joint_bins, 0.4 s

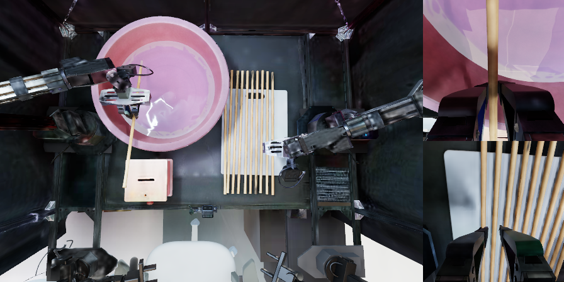R joints 21 -20 50 -2 54 -69, -76 -253 76, -1 9 -100, -2 100 9, 14. L joints 28 -18 40 -18 78 -60, 32 258 135, -35 1 -94, 2 -100 -2, 5. Camera -123 -1 862, 9 -2 -100, 0 -100 2

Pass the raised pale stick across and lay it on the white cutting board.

60 93 108 153 121 27 55 135 135 68 175 151 128 0
